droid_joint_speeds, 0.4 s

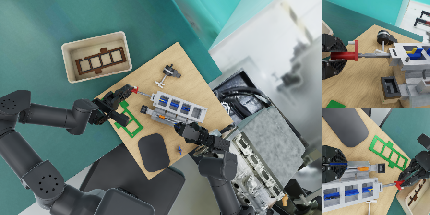R joints -28 -40 40 -120 7 45 76, 377 -38 191, -8 58 -81, 99 15 1, 4. L joints -63 71 -110 -127 14 40 19, 414 238 96, 71 -22 -66, -70 -12 -71, 16. Camera 356 33 1532, 4 3 -100, 50 -87 0

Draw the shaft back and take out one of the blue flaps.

[0.29, 0.01, 0.12, -0.26, 0.11, 0.15, -0.24, 1.00, 0.00, 0.00, 0.00, 0.00, 0.00, 0.00, 0.00, 1.00]
